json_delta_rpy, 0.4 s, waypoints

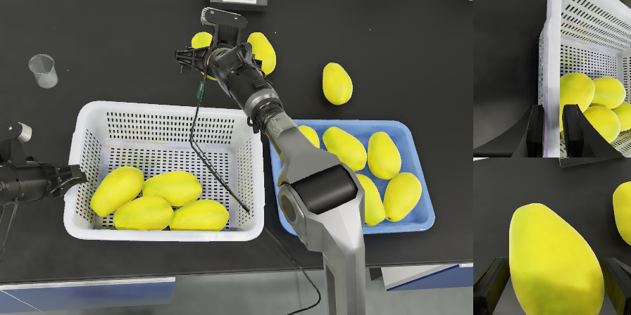R 561 -103 115, 65 5 -76, -2 -100 -9, 72. L 302 150 105, 39 -54 -75, -3 -82 57, 15. Camera -3 -1 859, 42 -17 -89, -6 -99 16

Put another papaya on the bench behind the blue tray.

{"right": {"position": {"x": 56.3, "y": -4.7, "z": -40.2}, "rotation": {"roll": 0.1, "pitch": -9.0, "yaw": -7.9}, "grip": 0.50}, "left": {"position": {"x": -2.1, "y": 1.0, "z": -3.9}, "rotation": {"roll": 0.6, "pitch": 0.6, "yaw": -0.4}, "grip": 0.00}}
